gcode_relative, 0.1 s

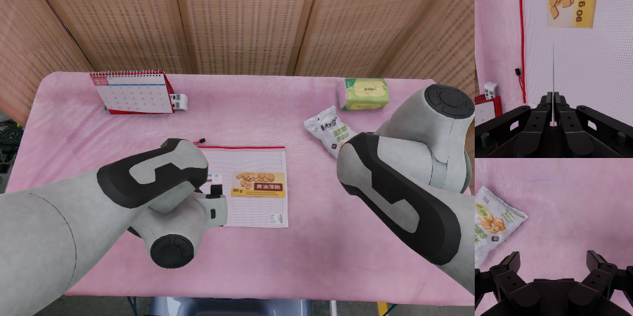R 482 -298 164, 0 0 -100, -100 -6 1, 85. L 446 117 88, 58 7 -81, -81 -8 -58, 3. Camera 230 -8 850, 37 2 -93, 7 -100 0

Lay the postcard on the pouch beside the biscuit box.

T2 G91 G1 X-4.7 Y-0.1 Z-6.2 A0.0 B0.0 C0.0 S24.6
